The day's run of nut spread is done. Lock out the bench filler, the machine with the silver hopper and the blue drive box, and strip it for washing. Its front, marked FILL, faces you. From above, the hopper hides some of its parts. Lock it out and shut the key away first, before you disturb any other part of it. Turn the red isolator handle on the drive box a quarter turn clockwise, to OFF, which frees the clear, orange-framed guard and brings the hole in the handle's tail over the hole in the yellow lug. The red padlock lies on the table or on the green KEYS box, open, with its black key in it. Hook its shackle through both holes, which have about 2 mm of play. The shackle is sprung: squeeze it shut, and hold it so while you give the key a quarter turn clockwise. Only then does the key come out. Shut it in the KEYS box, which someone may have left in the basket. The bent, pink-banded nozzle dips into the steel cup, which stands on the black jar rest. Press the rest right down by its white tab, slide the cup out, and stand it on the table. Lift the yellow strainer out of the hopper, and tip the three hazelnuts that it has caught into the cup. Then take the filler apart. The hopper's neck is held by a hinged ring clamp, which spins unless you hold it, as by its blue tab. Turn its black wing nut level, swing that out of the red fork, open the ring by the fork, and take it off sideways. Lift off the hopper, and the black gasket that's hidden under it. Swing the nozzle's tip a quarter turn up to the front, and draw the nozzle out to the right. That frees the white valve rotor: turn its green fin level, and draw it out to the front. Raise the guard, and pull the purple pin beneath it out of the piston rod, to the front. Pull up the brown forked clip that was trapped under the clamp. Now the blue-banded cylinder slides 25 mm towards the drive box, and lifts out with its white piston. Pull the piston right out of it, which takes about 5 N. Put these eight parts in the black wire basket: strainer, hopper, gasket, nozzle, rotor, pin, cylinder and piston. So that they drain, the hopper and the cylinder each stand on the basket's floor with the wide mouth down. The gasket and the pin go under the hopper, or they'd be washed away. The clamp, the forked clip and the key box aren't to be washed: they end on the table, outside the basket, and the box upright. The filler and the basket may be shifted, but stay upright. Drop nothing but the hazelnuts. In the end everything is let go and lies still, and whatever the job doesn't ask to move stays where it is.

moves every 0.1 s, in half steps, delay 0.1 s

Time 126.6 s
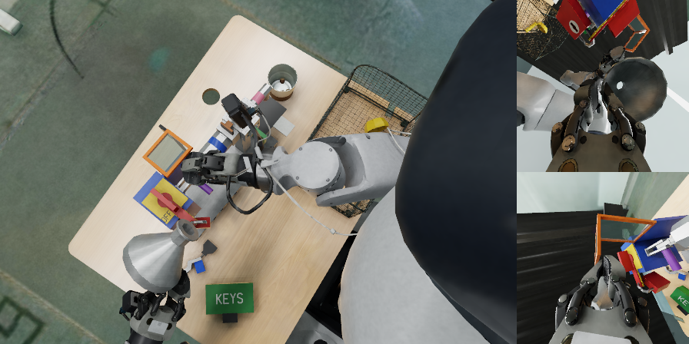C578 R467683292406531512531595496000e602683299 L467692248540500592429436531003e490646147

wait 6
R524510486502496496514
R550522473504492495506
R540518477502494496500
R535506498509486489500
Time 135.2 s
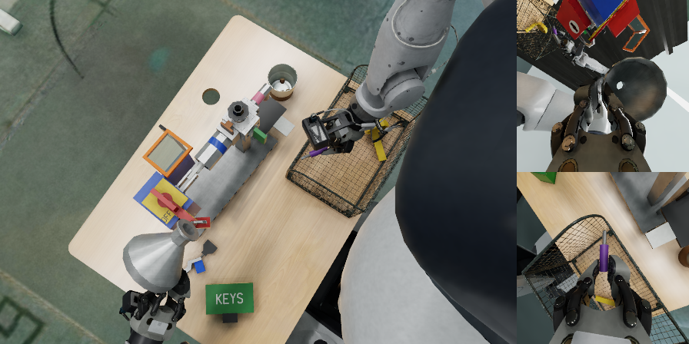C578 R540741313455581463462521590015e572614362 L467692248540500592429436531003e490646147

R541542510507478493490
R547550509510472493490
R542542508508478494490
R541546506507478493490
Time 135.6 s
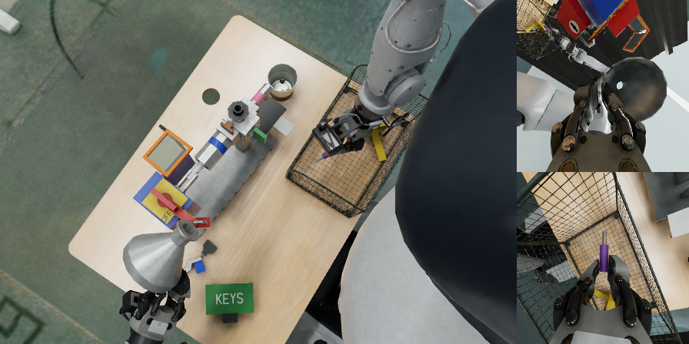C578 R549749315465585460448518583015e567618360 L467692248540500592429436531003e490646147

R539550504507476493490
R536544502507480493490e493534490
R522540500505490497490e504534495
R506538498
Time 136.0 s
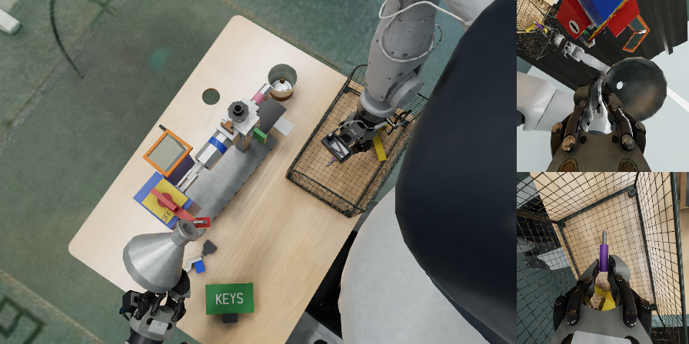C578 R555758316474588460437516576015e564624358 L467692248540500592429436531003e490646147

R504536499
R503530498
R502524499
R502516499
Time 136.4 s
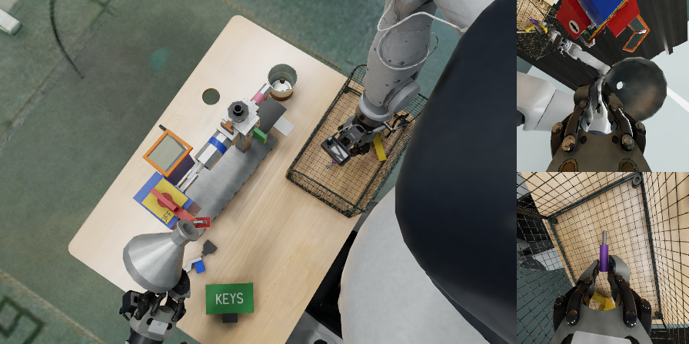C578 R556764316474588461437516576015e565630357 L467692248540500592429436531003e490646147

R500512500
R500514500
R500516500
R501516497
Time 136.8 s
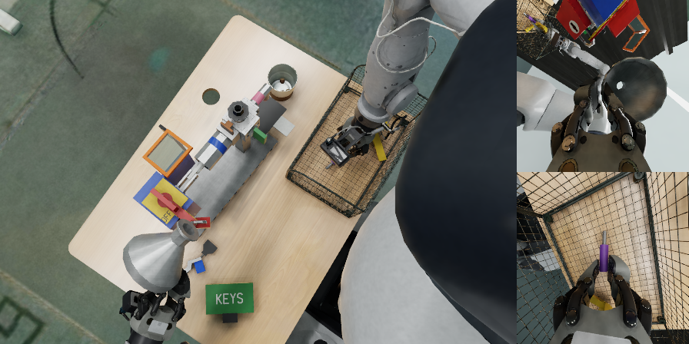C578 R556767317474588461437516576015e565633356 L467692248540500592429436531003e490646147

R501512497
R501506497499498498514
R500502500500498500508
R498502501500500500506
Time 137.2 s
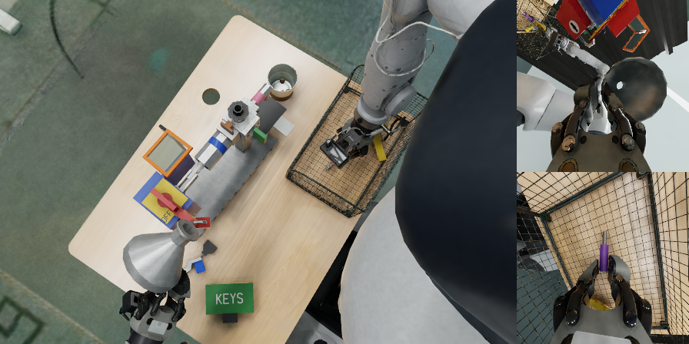C578 R556768316475588460437516576020e565634355 L467692248540500592429436531003e490646147

hold
hold
hold
hold
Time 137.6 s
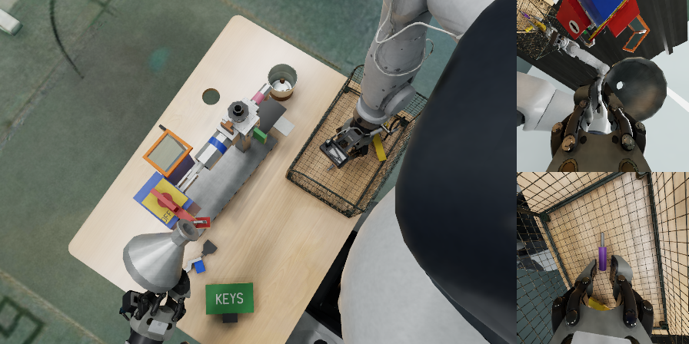C578 R556769316475588460437516576023e565633355 L467692248540500592429436531003e490646147

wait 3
R500460500
R498420501
R472396509507502500500
R449394518514504500500
R430394514511504502500e515390514
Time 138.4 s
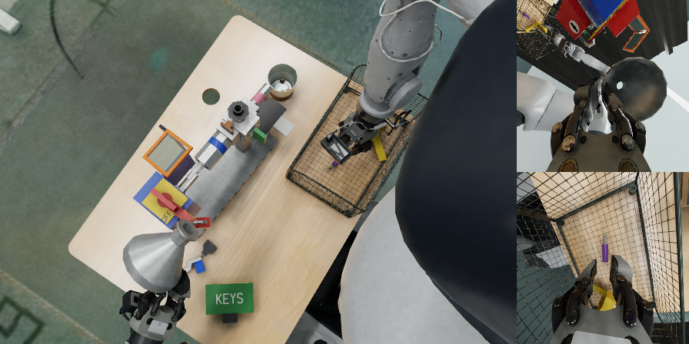C578 R554754317476590463438515577023e565620358 L467692248540500592429436531003e490646147

R428394511505504504500e524398510
R421396508502506506505
R420398507502504506505
R417402506502504506506
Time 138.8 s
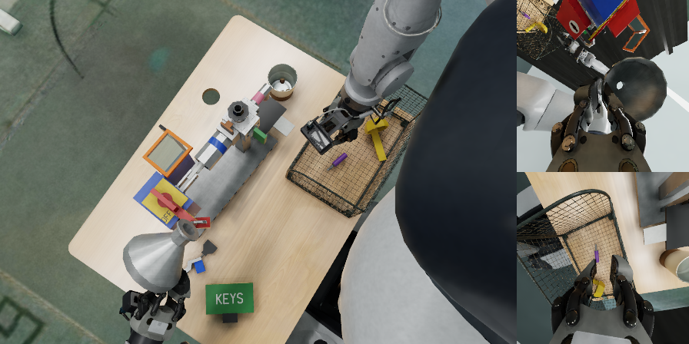C578 R541735319474591467441512580025e567601359 L467692248540500592429436531003e490646147

R415404507502504506500e528426491
R412406507499504506500e530436491
R410406506499506506500
R408410510502506506500
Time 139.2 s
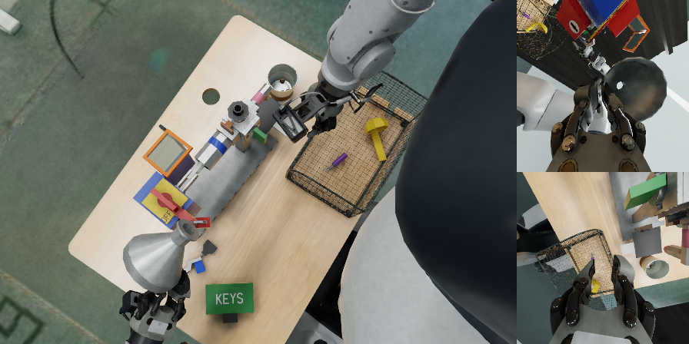C578 R525717320472590468444511582030e571587357 L467692248540500592429436531003e490646147

R408412510505504507500
R403418514508504504500
R400422513509506503500e491470480
R419444512511504502500e490484485
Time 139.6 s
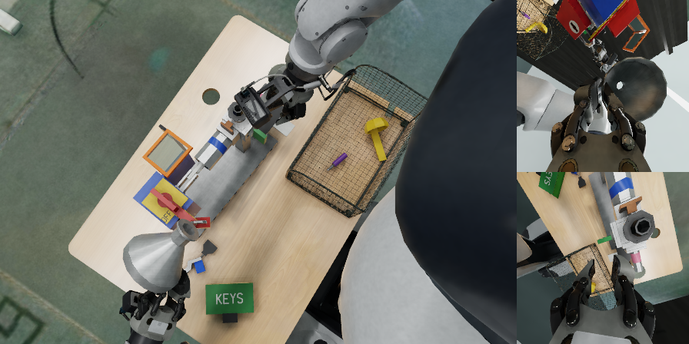C578 R508700322469591472448508585030e571578353 L467692248540500592429436531003e490646147

R445466509509502503500
R466482507507502500500
R475486505504502499500
R477488506506502501500
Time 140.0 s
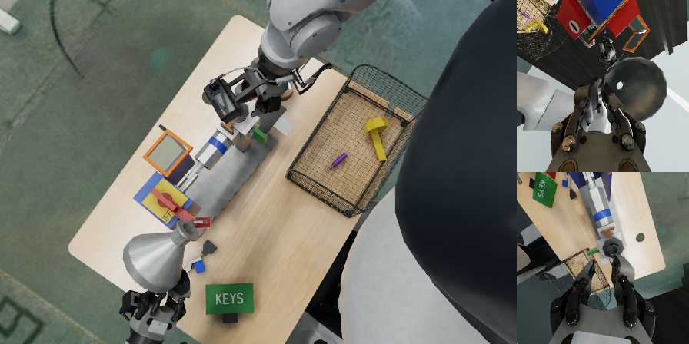C578 R497694323468592477450504586030e569576350 L467692248540500592429436531003e490646147

R483490504
R485490503
R485492503504500499500
R486492505
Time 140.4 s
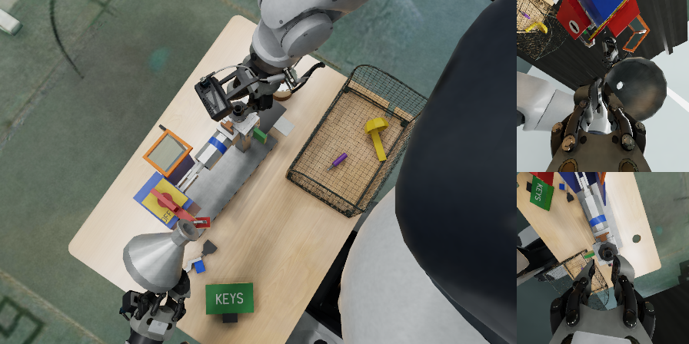C578 R494692324467592480451502587030e567575349 L467692248540500592429436531003e490646147

R485492503504502499500
R491494504
R494496502
hold
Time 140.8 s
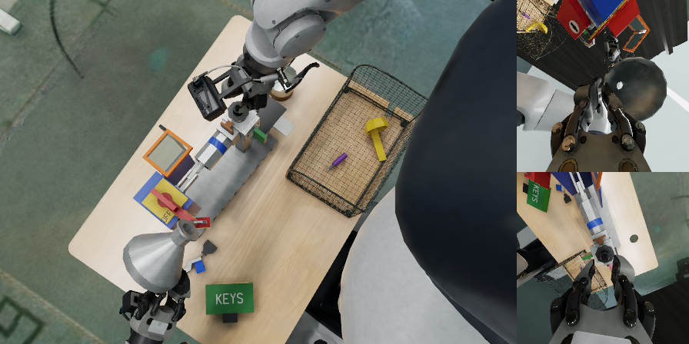C578 R492691324467593482452500588030e566574348 L467692248540500592429436531003e490646147

hold
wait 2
R502518499
R501538497
R503542498
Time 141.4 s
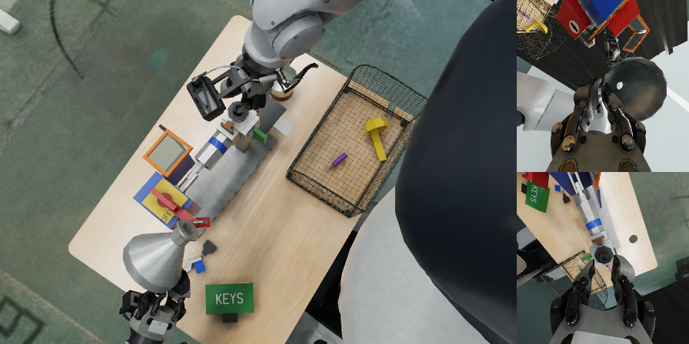C578 R491693325467593482452500588030e565575348 L467692248540500592429436531003e490646147

R504532499
R502524499
R500524500
R501516502500498500470
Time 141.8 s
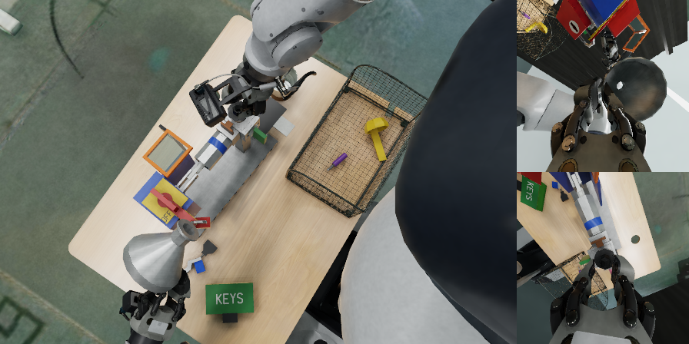C578 R492698324467593482452500588030e562579349 L467692248540500592429436531003e490646147

R501508502500500500470
R503504498499500498479
R503504498499500498479
R504504499500500500479
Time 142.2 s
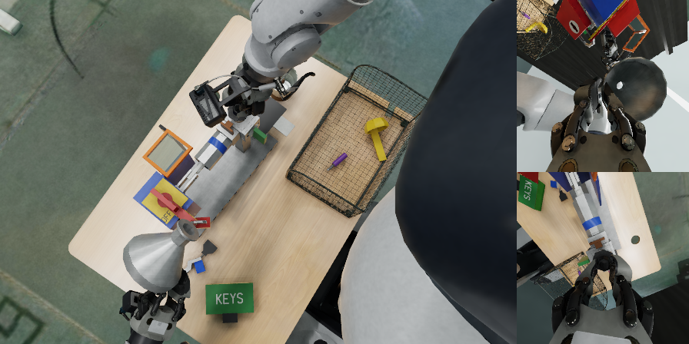C578 R491699324467593482452500587022e561579349 L467692248540500592429436531003e490646147

R504484499
R503464498
R503450498e533480506
R499448498e535482508
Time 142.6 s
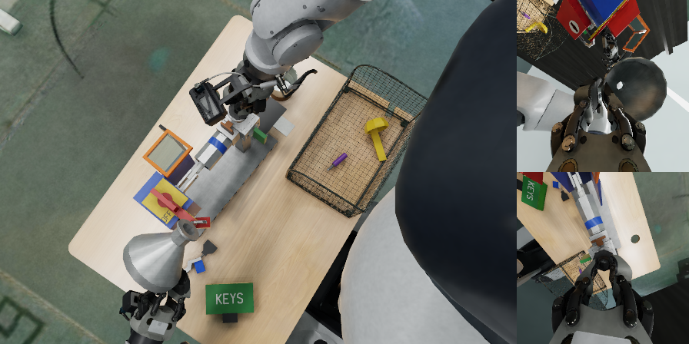C578 R492695324468593482452500587022e563577349 L467692248540500592429436531003e490646147

R497466499
R497486499
hold
hold
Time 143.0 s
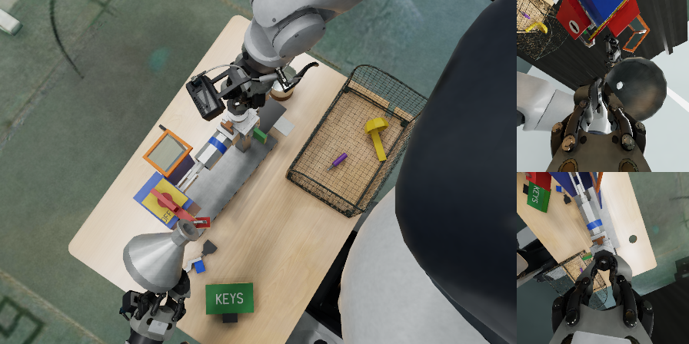C578 R491690324467593482452500587022e568575350 L467692248540500592429436531003e490646147

hold
R530512498497500499490
R558522496
R574528498494500499490
R566532493498502501490
R561542494
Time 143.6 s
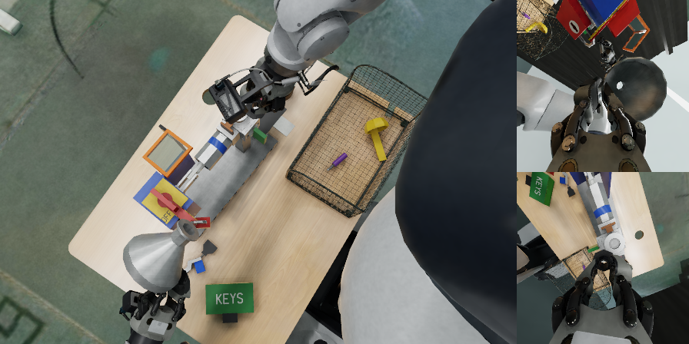C578 R502694324467592480451501587022e573576352 L467692248540500592429436531003e490646147

R564546487500504500490e527530525
R563552488500506500490e521538527
R557556485501508502490
R557558485501506502490
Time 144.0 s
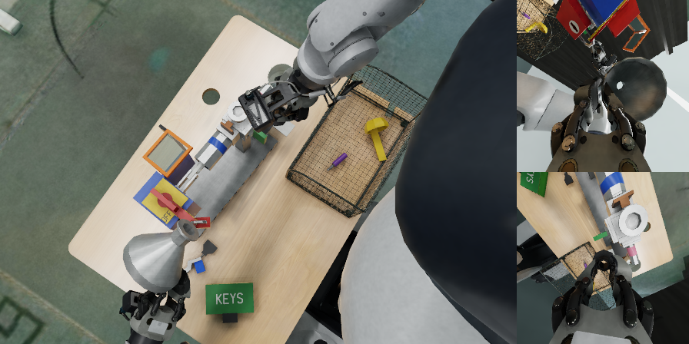C578 R512703322464592483455498589022e577581356 L467692248540500592429436531003e490646147

R557560485500506500490
R555562489502508499490
R553564488502508499490
R551564486501506497490
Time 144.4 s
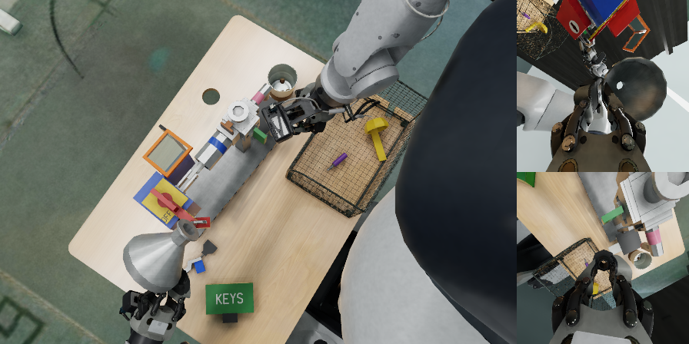C578 R522714321462591487459496591022e576589359 L467692248540500592429436531003e490646147

R553566488501508497490e501564516
R549566490501508497490e507570517
R548568491499510498490
R543568495499510498490
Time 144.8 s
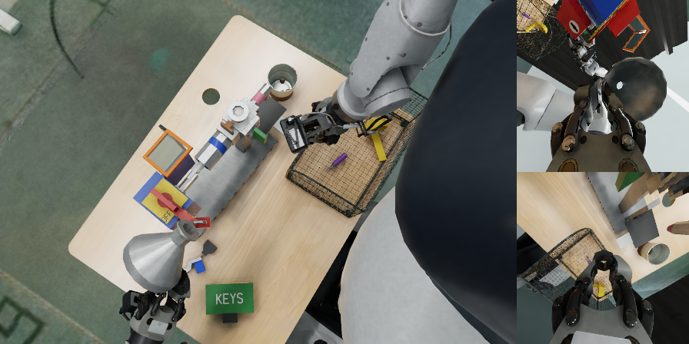C578 R531726319461592490464495593022e575601362 L467692248540500592429436531003e490646147

R545568495498510497490
R544568497498510497490
R543570499498510497490
R539564500498508497490
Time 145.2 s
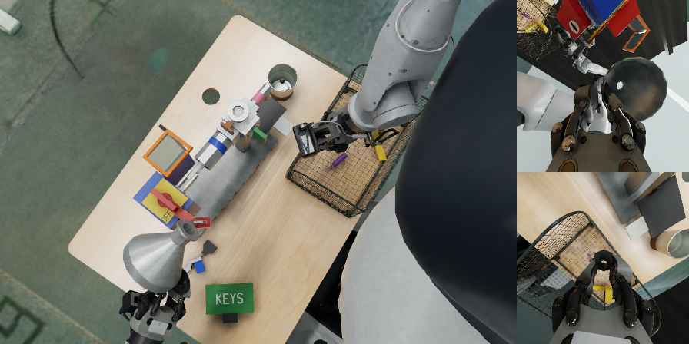C578 R538739319462592492471496596022e576613363 L467692248540500592429436531003e490646147

R527544501499506498490
R521536502499506498490e517534500
R519534504498506497490e520530501
R519532504498506497490
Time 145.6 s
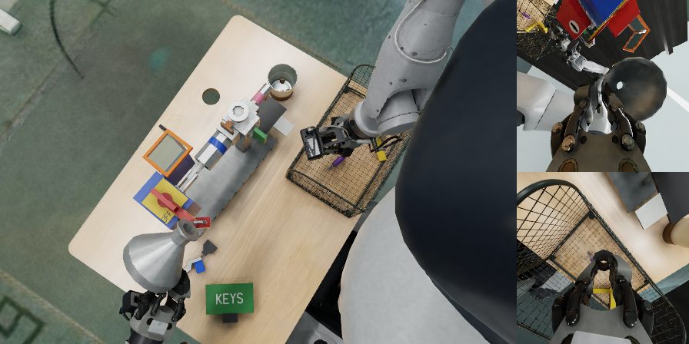C578 R543748319463592493475498597022e577621363 L467692248540500592429436531003e490646147

R516526501
R513522501497502499490
R511518502
R508516504500504500490
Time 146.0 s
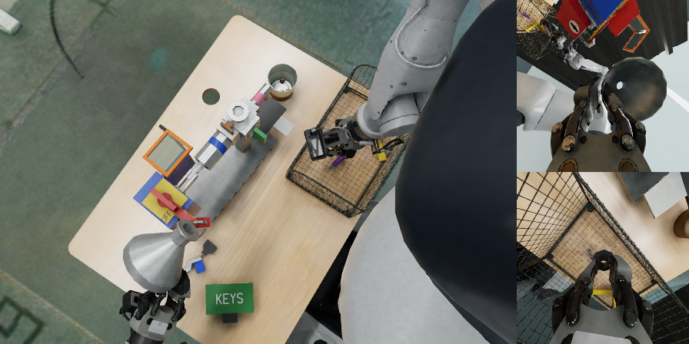C578 R546752319464593492477500597022e579625363 L467692248540500592429436531003e490646147

R508514502
R508514502499502498490
R508514502
R504510502
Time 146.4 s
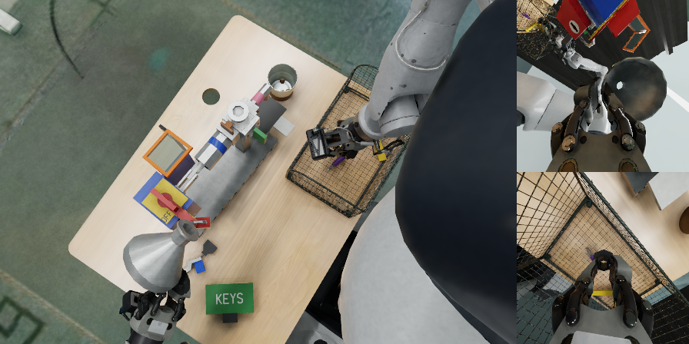C578 R548755319464593492479500598022e580627363 L467692248540500592429436531003e490646147

R503504501
hold
hold
R497518499
R496532498
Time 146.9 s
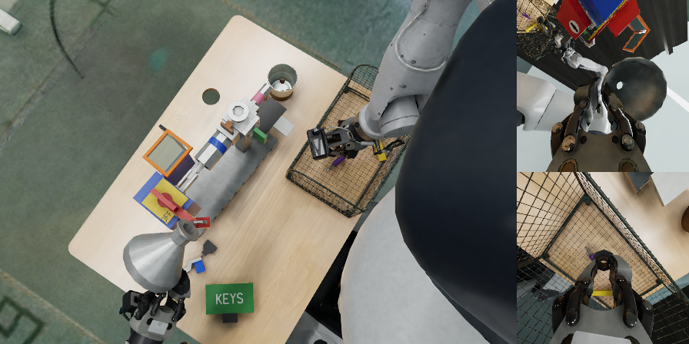C578 R548756320464593492479500598022e580628362 L467692248540500592429436531003e490646147

R498536497501500502490
R499530496
R501524497
R501520497
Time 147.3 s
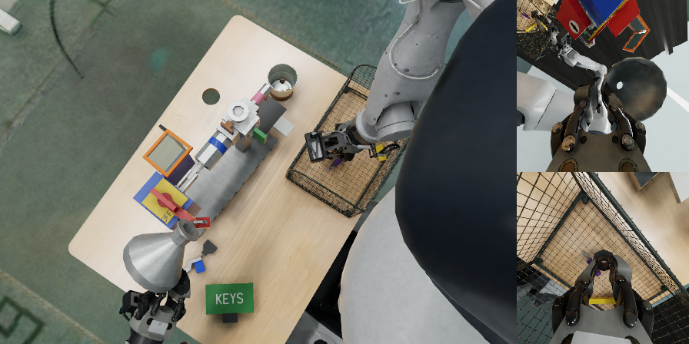C578 R547762320463593493480500598022e578633361 L467692248540500592429436531003e490646147

R499512498
R502512499
R500514500
R502516499
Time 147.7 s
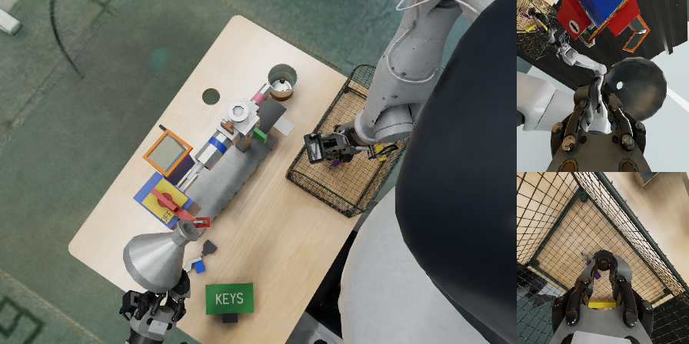C578 R547765319463593493480500598021e578635360 L467692248540500592429436531003e490646147

R501514497
R501508497500500500514
R500502500498500501510
R500500500498500501508
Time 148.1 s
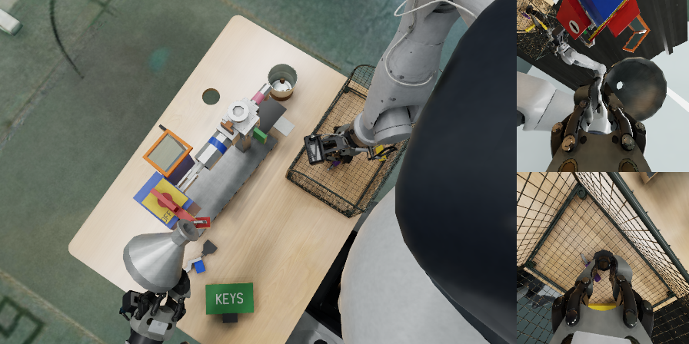C578 R547767319463593492480500598026e577637359 L467692248540500592429436531003e490646147

hold
hold
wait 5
R500474500 L526496513
R499446498 L554494526
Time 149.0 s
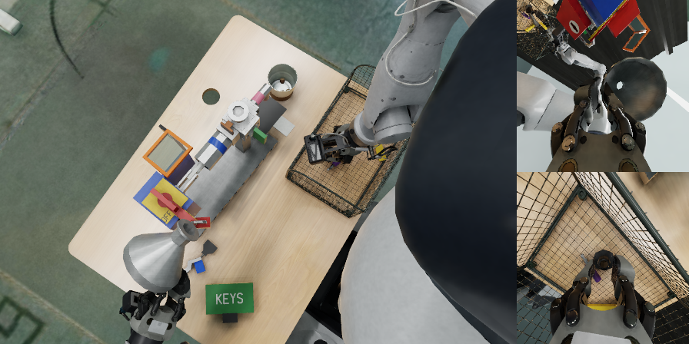C578 R547766319463593492480500598030e578636359 L467692249540500592429436531003e490646147

R496440498 L561490526
R486442490492500510505 L559498525
R479440480488500518505 L561504528
R482446481488502518500e546476514 L560506527
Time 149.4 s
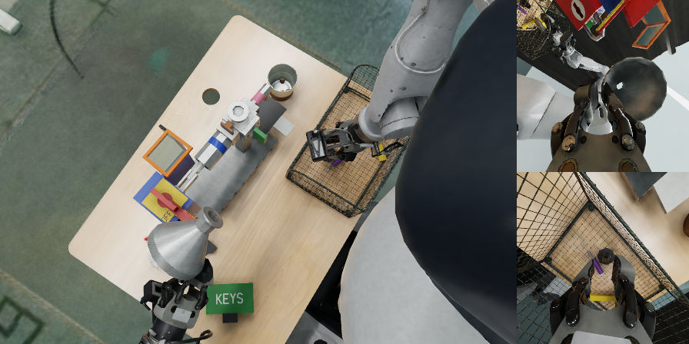C578 R546755318459591489479502598033e581629362 L478692254540501592430436531003e492645144

R481448476486500519506e550480512 L563512527
R479444476485502520506 L564520529
R478448479485502517500 L560520527
R480448478486500519506 L557526526
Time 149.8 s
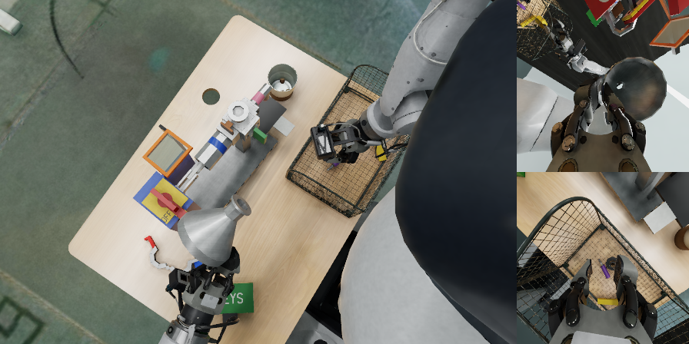C578 R542744313447583480478509597040e590625364 L490695259540501592430436531003e495648144

R476444475486500522505 L558534528
R481450476486500519500 L556532525e529536514
R480450478485500517507 L552538522e530536516
R477444474485500520506e542494500 L546542524
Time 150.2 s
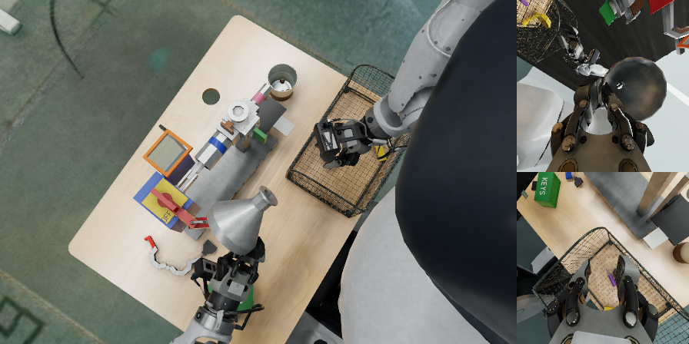C578 R538734308436572472476515596046e595622365 L501701264541500591430436531003e499654147

R479448476486500519500e540498499 L545540523
R479446476485502520506 L528522512
R476440473483502524506 L508506504
R481450476485500517500
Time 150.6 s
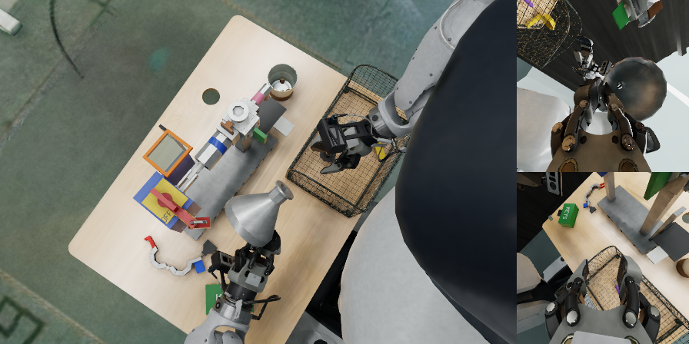C578 R533723302427558465473522594054e602621365 L508707267540500591429436531003e503658150

R481450476485500517506
R475440474484500523505
R480450475486500519500
R480452475485500517500
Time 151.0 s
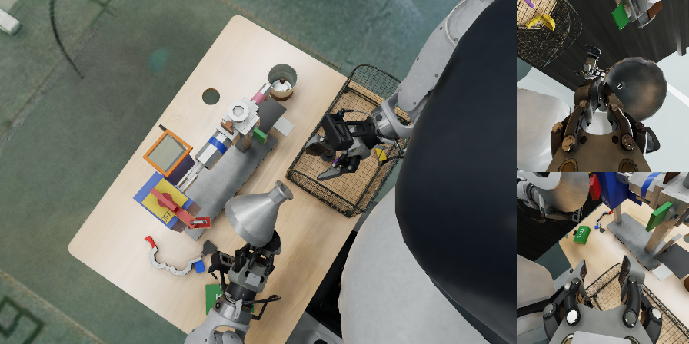C578 R529713298419544460469527591060e604622365 L508707267540500592429436531003e503659150

R477442470483498521500e512512496
R480450475486498519500e511512498
R482452478486500519500
R482450474486500519500
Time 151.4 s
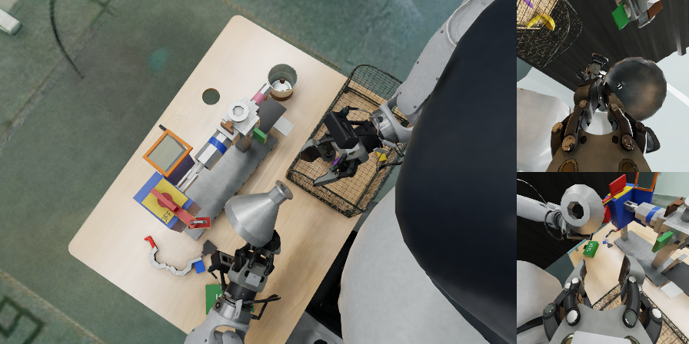C578 R525702293415528456465532588060e605623364 L508707268540500592429436531003e503659150

R482452474485498517500
R489472481491498508500
R491478487494500509500
R490474485492500510500
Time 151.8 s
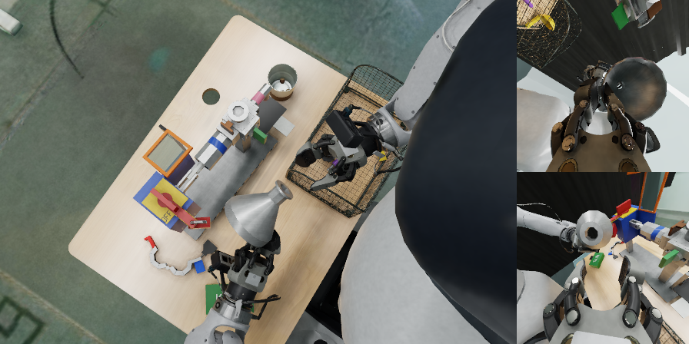C578 R522695289413516454461534585060e604625364 L508707268540500592429436531003e503659150

R491476484492498510500
R492480488495498506500
R493484490496500505500e503506498
R493484490496500505500
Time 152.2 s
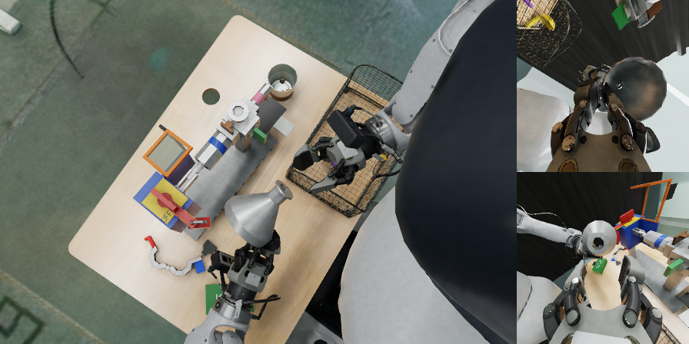C578 R521690287412509453459536584060e602626364 L508707268540500592429436531003e503659150

R494486492496500505500
R494484492495500506500
R494484492496498505500
R497492495
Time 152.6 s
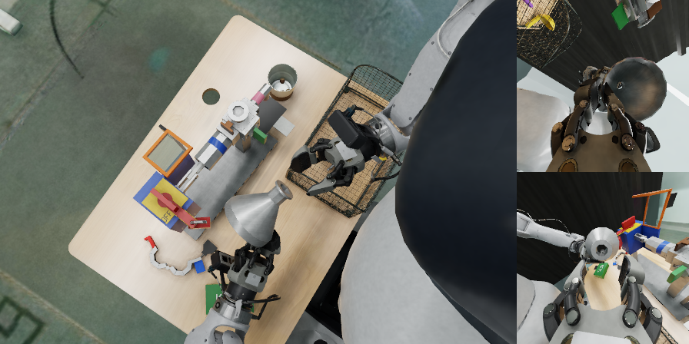C578 R520688286412504453458536583060e602628364 L508707268540500592429436531003e503659150

R498496497
hold
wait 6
R486500490497502502500
R475500481
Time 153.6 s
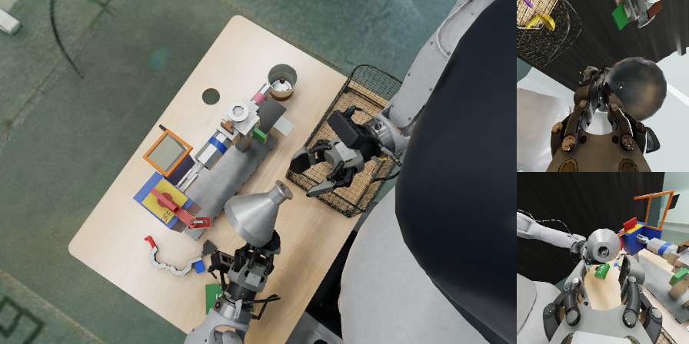C578 R519687285412503453457537583061e601628364 L508707268540500592429436531003e503659150

R476502475498500504500
R483502483
R485504489
R485502493
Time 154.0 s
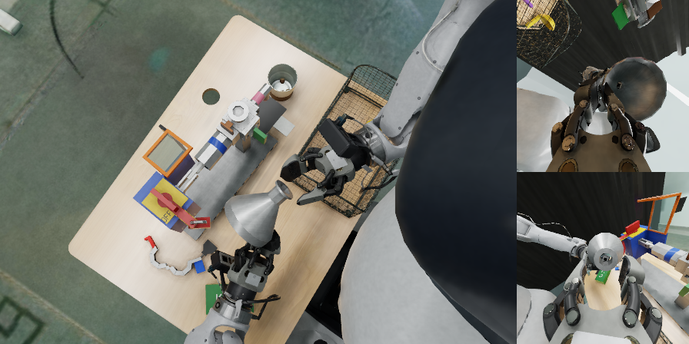C578 R515687281412501453457537582061e595632363 L508707268540500592429436531003e503659150

R485502493
R487502495
R487502495
R487502495
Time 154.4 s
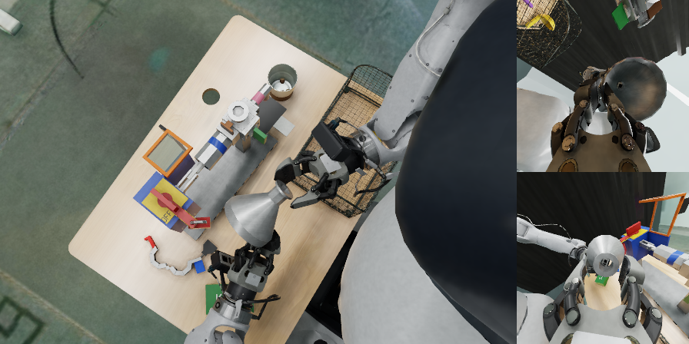C578 R512687280412500453457537582061e593633363 L508707268540500592429436531003e503659150

R491504497
R496504498498500501460
R500504500499502498460
R502502499499500498460
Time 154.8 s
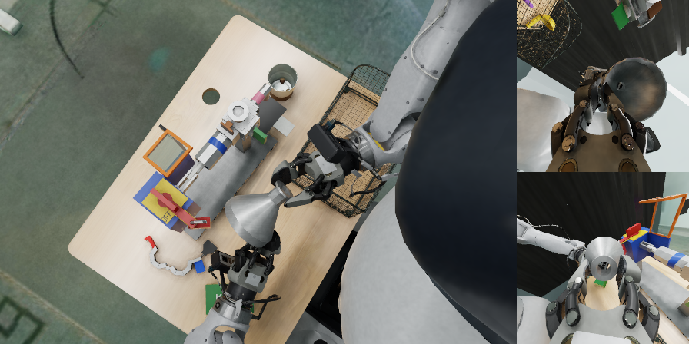C578 R510687280411500454457536583049e591633362 L508707267540500592429436531003e503659150

R502500499499500498460
R502500499500500500460
R502500499500500500460
hold
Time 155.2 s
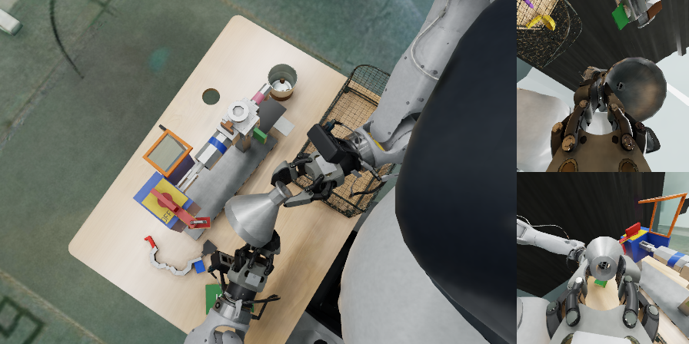C578 R510687280411500454457536583048e591634362 L508707267540500592429436531003e503659150

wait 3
L500500500498500501519
L500500500498500501519
L502500499500502500515
L501504497
L501506497
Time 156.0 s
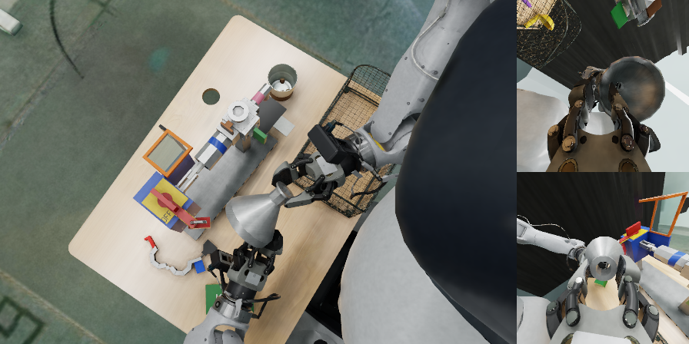C578 R510687279411501454457537583048e591634362 L508706268540500592430436531021e503659150

L502506496
L502506496
L482518481
L461532464
R506490508510494490490 L449518462500504510500
